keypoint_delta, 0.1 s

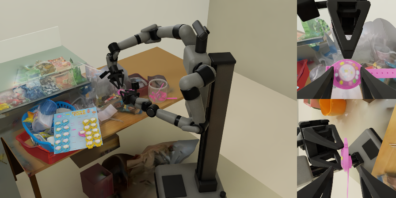R -178 1059 1690, 36 66 -66, -58 71 39, 37. L -154 1078 1653, -65 -5 76, 73 24 64, 38. Camera 1322, 0 56 83, 100 0 0

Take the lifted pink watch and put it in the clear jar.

R500500500503497498497503502 L499499500492496493508501506
